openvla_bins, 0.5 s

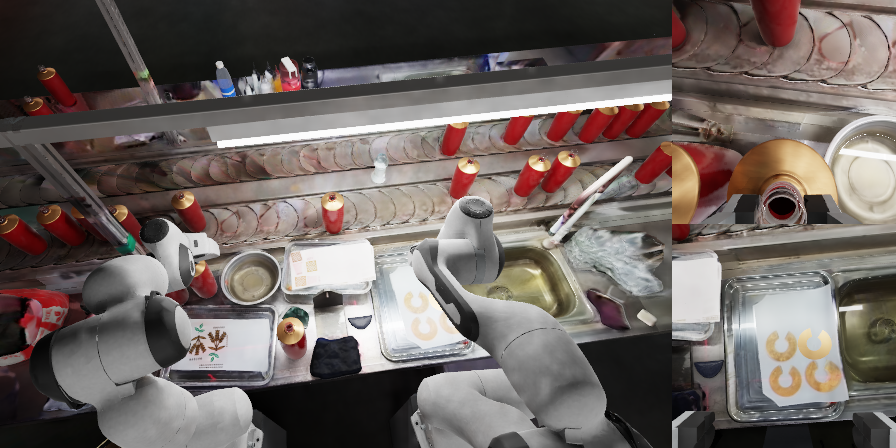R 285 114 1040, -1 53 85, 100 -3 3, 78. L -450 117 1197, -5 36 93, 97 -22 13, 24. Camera 1247, -1 -54 -84

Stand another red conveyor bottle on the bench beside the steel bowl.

128 128 128 128 128 128 255 128 130 132 128 128 128 0
